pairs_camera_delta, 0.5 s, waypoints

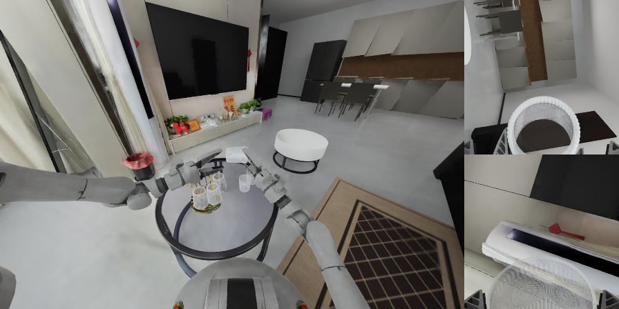R 58 6 632, -57 -71 42, 0 51 86, 85. L -54 24 613, 85 -36 39, 0 -74 -67, 97. Base. Camera 696, -1 -84 -54

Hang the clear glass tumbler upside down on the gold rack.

R: position x=+3 y=-1 z=+1 rotation rx=-0.1 ry=+0.1 rz=+0.4 grip=-15 | L: position x=+6 y=-8 z=+2 rotation rx=+0.2 ry=+0.0 rz=-0.6 grip=+2
